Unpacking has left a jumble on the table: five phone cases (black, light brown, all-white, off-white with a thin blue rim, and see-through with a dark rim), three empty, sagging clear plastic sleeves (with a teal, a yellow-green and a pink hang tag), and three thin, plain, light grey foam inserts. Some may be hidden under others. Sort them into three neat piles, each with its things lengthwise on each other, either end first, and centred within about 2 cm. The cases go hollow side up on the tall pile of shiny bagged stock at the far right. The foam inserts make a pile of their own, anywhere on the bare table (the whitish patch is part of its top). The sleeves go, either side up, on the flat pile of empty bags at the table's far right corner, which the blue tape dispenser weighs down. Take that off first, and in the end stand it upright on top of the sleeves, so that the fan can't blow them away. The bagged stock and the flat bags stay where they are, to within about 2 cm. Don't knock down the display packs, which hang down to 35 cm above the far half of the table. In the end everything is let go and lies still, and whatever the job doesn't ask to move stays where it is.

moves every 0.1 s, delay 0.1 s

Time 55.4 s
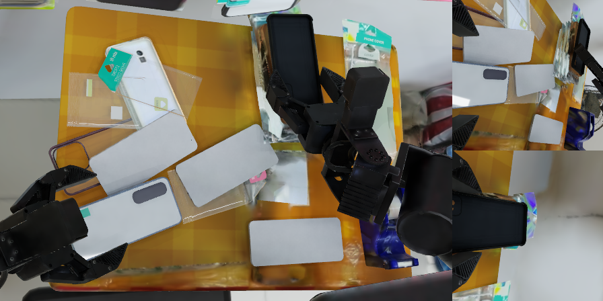C570 R591707336490561578599499513079e663656231 L522709278569563536544504410099e434632189

R500501499500500501518 L499504492503502503500
R500500499500500500508 L500503492502502502500
L500502493503503502500
L500502493503503502500
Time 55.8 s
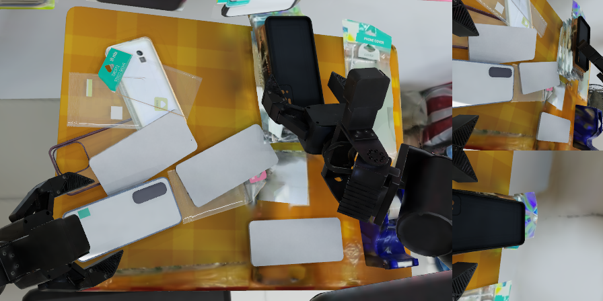C570 R591707335490561578599499513099e664656231 L521710275567564538542510410099e433630188

L499503493502502502500
L500502495
L501500497
L502499499
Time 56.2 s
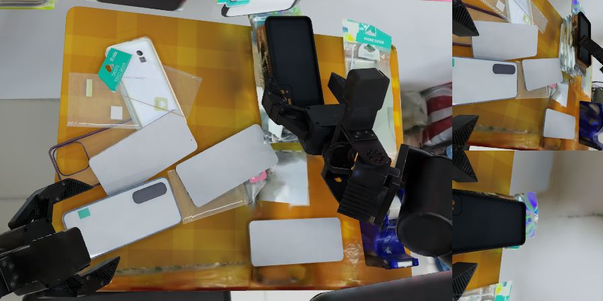C570 R591707335490561578599499513099e664656231 L521711274566564538540513409099e433629187

L502499499
L502499499
L502499499
hold
hold
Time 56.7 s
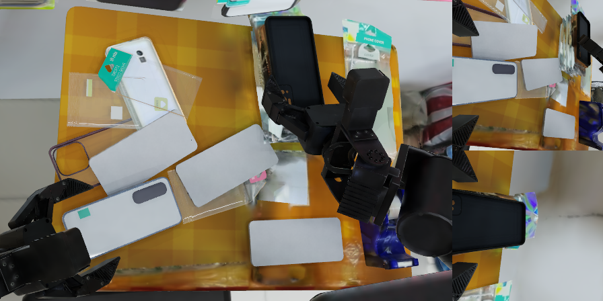C570 R591707335490561578599499513099e664656231 L521711274567564538540513409099e433629188

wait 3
L509504503
L518508507
L526511512500501500494
L530511517501501499494
L524506515501501498495
